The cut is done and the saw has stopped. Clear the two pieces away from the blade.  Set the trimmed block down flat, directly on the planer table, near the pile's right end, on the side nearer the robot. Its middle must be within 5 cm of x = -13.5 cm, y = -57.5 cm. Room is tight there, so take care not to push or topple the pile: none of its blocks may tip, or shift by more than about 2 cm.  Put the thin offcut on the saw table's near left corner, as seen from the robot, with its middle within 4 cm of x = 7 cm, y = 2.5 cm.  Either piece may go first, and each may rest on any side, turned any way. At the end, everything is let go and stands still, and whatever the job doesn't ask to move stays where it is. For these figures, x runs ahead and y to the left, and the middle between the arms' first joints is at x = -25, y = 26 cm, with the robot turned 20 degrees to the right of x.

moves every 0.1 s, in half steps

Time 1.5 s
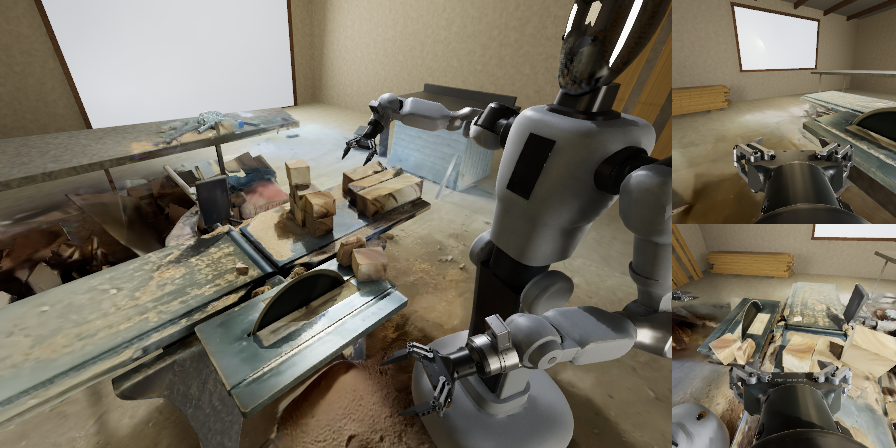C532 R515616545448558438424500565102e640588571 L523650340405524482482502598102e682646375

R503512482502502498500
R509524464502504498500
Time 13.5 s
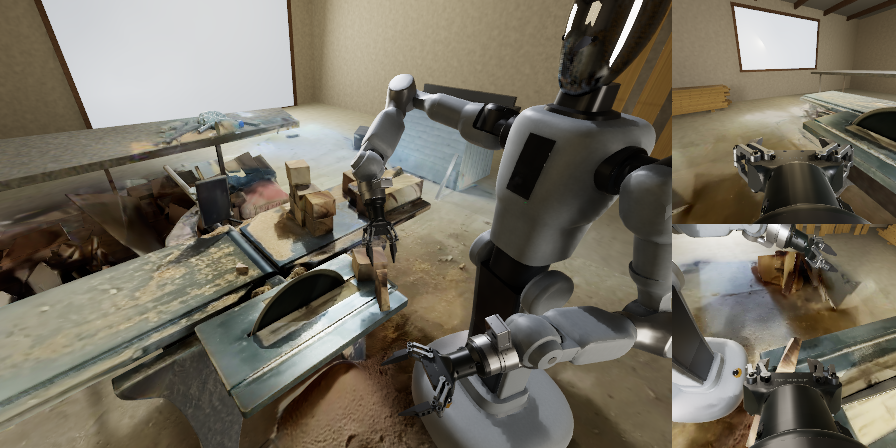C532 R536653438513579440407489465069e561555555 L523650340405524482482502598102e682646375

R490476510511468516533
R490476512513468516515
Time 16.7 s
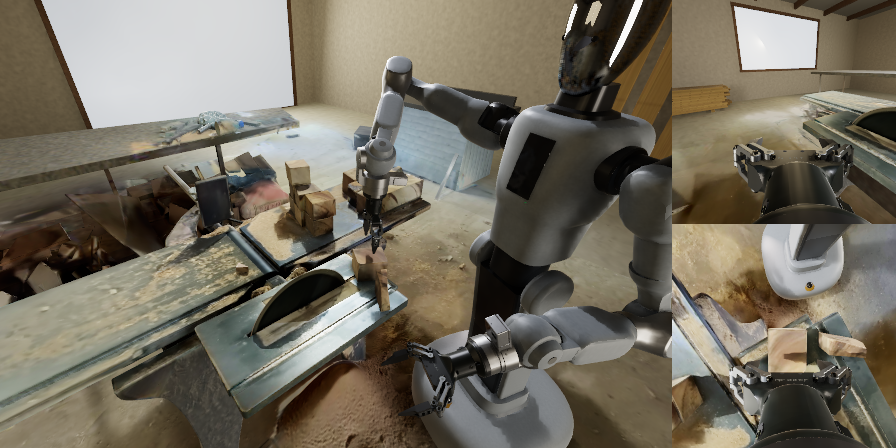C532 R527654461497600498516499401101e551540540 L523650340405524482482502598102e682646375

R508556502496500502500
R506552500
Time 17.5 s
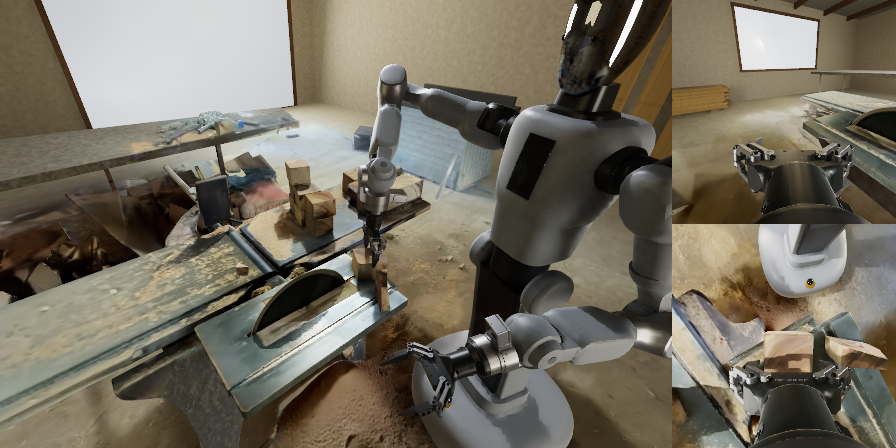C532 R528667461496600497516498401101e548546538 L523650340405524482482502598102e682646375

R500516500
R500516498
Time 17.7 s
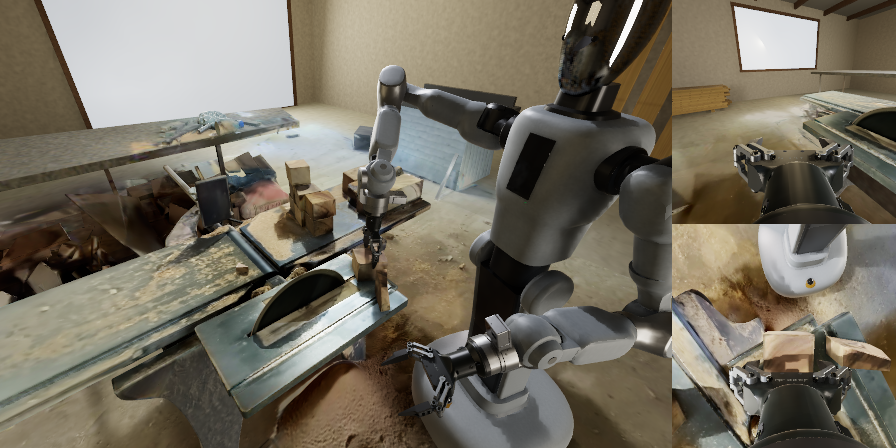C532 R528668461496600497516498401101e547546538 L523650340405524482482502598102e682646375

R500514498
R500514500
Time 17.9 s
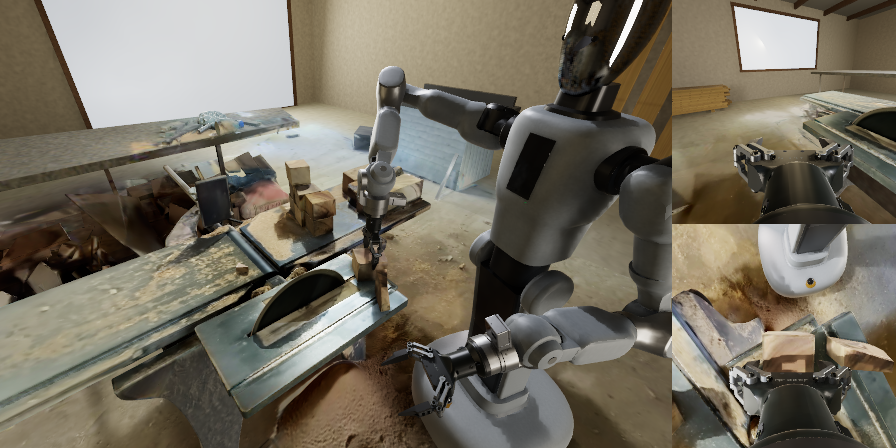C532 R528670461496600497516498401101e547547537 L523650340405524482482502598102e682646375

R500512500
R502508500500500500460
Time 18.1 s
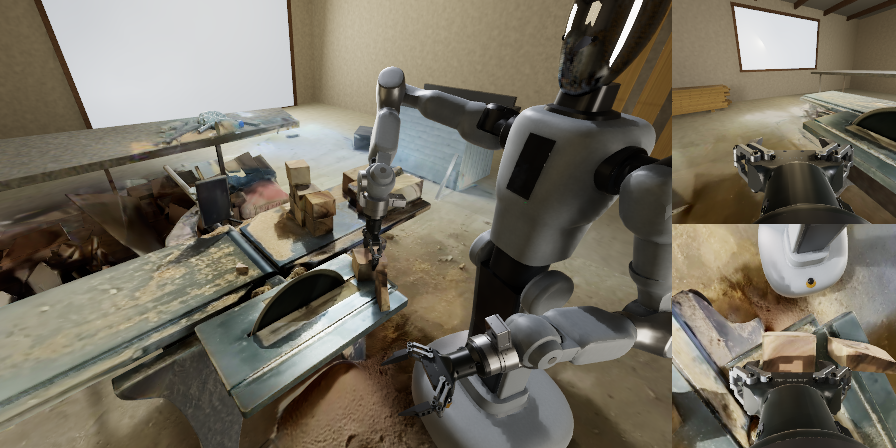C532 R528671461496600497516498401096e547547537 L523650340405524482482502598102e682646375

R500504498500500500460
R502502498500500500460
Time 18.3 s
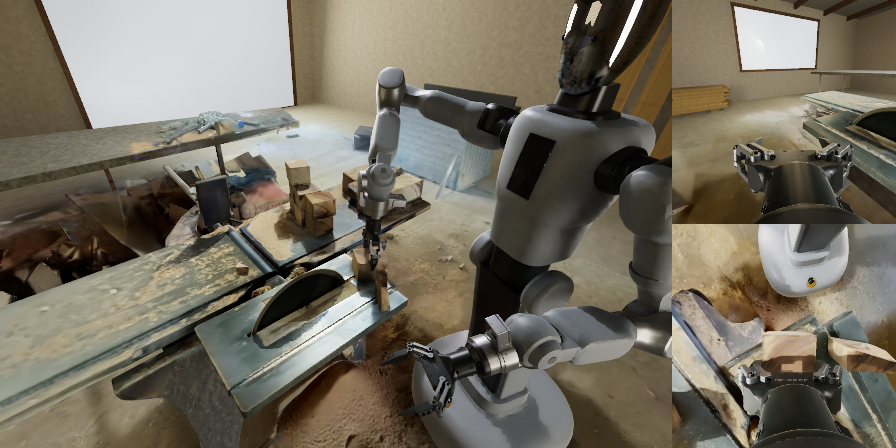C532 R528671461496600497516498401084e546547537 L523650340405524482482502598102e682646375

R502502498500500500460
R502502498500500500460
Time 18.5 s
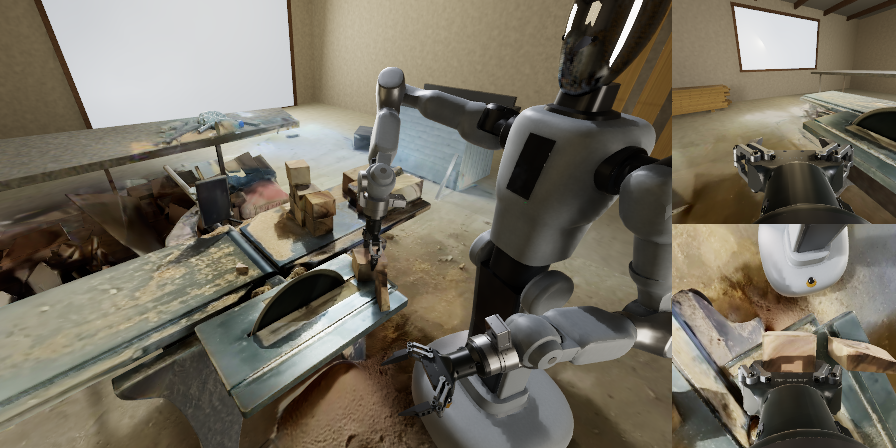C532 R528671461496600497516498401084e546547537 L523650340405524482482502598102e682646375

R502502498500500500460
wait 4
R502480504
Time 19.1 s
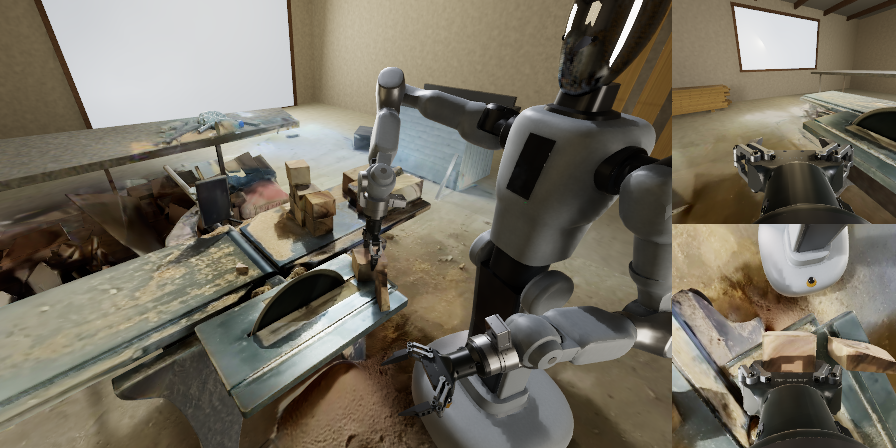C532 R527671461496600498516498401084e546547537 L523650340405524482482502598102e682646375

R500460506
R495444516
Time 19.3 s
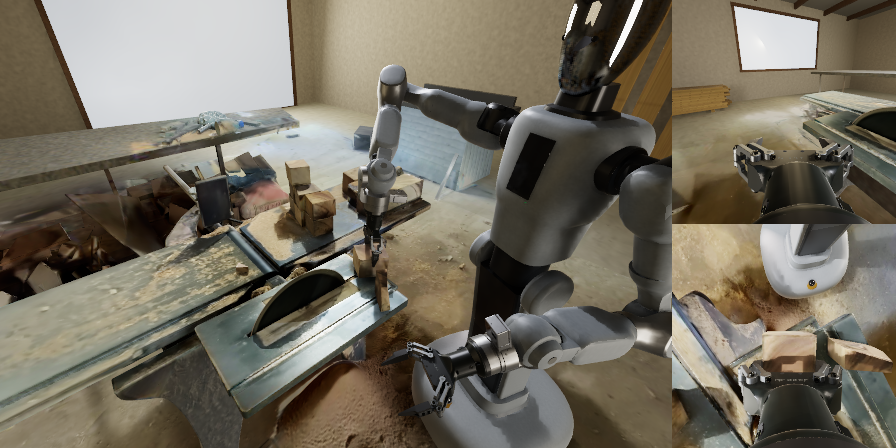C532 R528666463497600498516499401084e549545539 L523650340405524482482502598102e682646375

R491438524
R491448540
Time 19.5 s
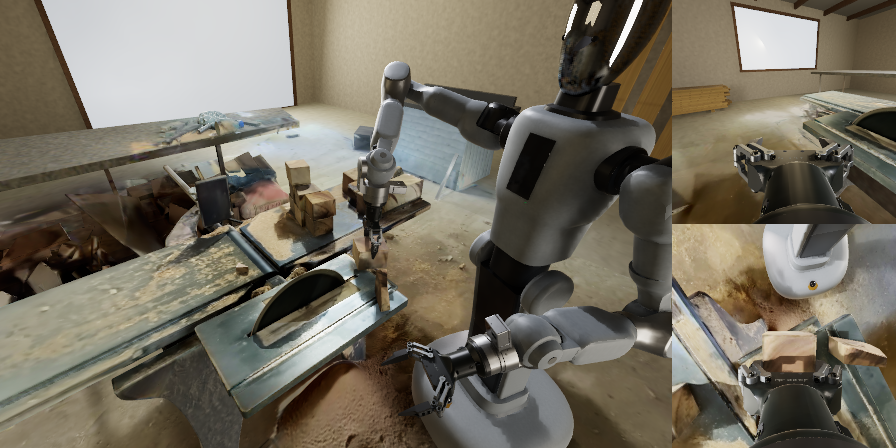C532 R528660466496600498516499401084e553544544 L523650340405524482482502598102e682646375

R490458550498498500490
R492470558
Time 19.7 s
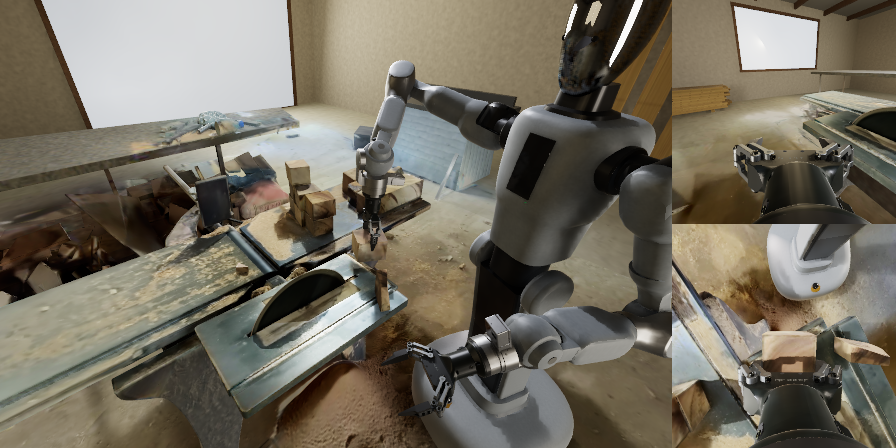C532 R527657472497600498517498402084e558544549 L523650340405524482482502598102e682646375

R488474560500498500490
R492478562
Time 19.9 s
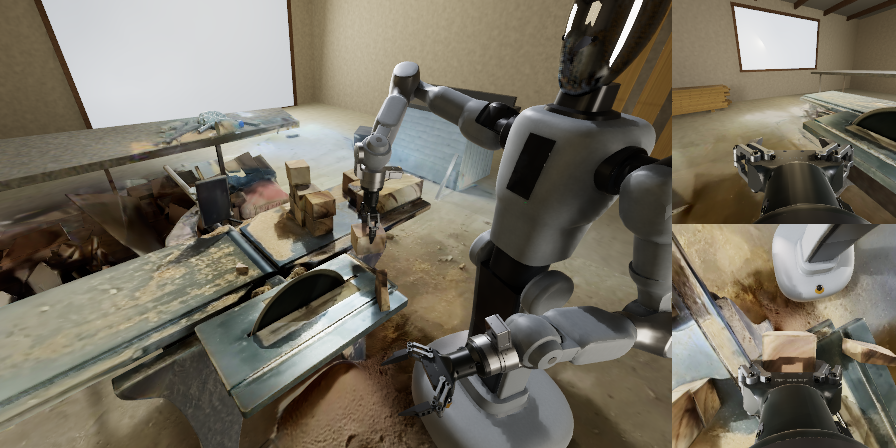C532 R527655477498600498519499402084e562545554 L523650340405524482482502598102e682646375

R488478562500498500490
R490478562
